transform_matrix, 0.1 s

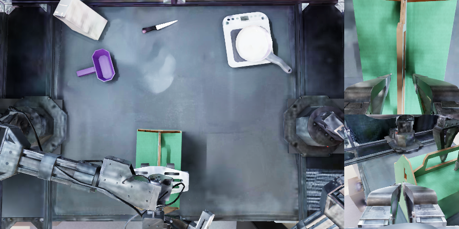R -247 23 183, 42 83 -37, 89 -45 -2, 0. L -118 44 175, -1 0 -100, 3 100 0, 29. Camera 2 4 852, 4 1 -100, 0 -100 -1
right matrix: 0.184 0.891 0.416 -0.247 0.324 -0.454 0.830 0.023 0.928 -0.018 -0.372 0.183; gripper: 0.000
left matrix: -1.000 0.027 -0.005 -0.118 0.027 1.000 -0.003 0.044 0.005 -0.003 -1.000 0.175; gripper: 0.029

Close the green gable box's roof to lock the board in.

right matrix: 0.182 0.891 0.416 -0.247 0.325 -0.454 0.829 0.023 0.928 -0.016 -0.372 0.183
left matrix: -1.000 0.027 -0.005 -0.118 0.027 1.000 -0.002 0.044 0.005 -0.002 -1.000 0.179; gripper: 0.030
